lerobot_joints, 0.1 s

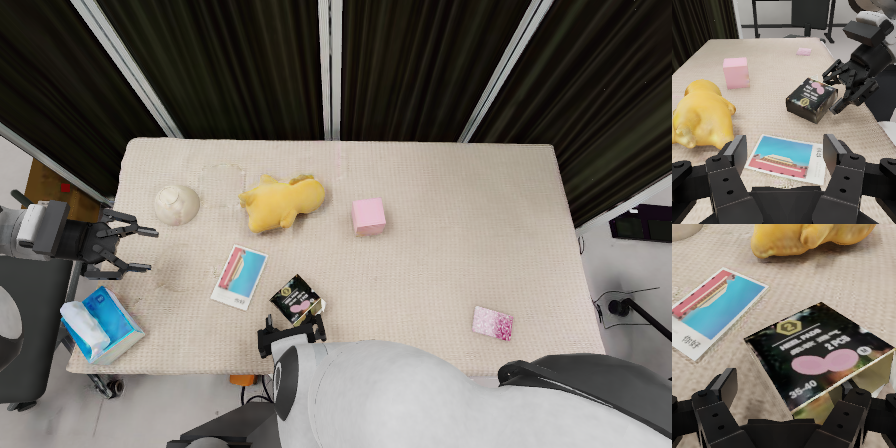R joints 34 19 21 -148 -131 138 117, 317 107 45, 70 24 -67, 29 -96 -3, 72. L joints 21 28 23 -116 -50 79 113, 419 383 177, 0 -93 -38, -100 0 0, 60. Camera 220 7 871, 36 0 -93, 3 -100 1
{"right_j1.pos": 33.6, "right_j2.pos": 18.7, "right_j3.pos": 20.8, "right_j4.pos": -148.3, "right_j5.pos": -131.5, "right_j6.pos": 138.4, "right_j7.pos": 116.9, "right_grip.pos": 85, "left_j1.pos": 20.8, "left_j2.pos": 27.8, "left_j3.pos": 22.7, "left_j4.pos": -116.0, "left_j5.pos": -50.0, "left_j6.pos": 79.3, "left_j7.pos": 113.0, "left_grip.pos": 70}

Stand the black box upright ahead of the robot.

{"right_j1.pos": 31.6, "right_j2.pos": 15.8, "right_j3.pos": 18.3, "right_j4.pos": -142.1, "right_j5.pos": -117.6, "right_j6.pos": 152.8, "right_j7.pos": 98.3, "right_grip.pos": 85, "left_j1.pos": 20.8, "left_j2.pos": 27.8, "left_j3.pos": 22.7, "left_j4.pos": -116.0, "left_j5.pos": -50.0, "left_j6.pos": 79.3, "left_j7.pos": 113.0, "left_grip.pos": 71}
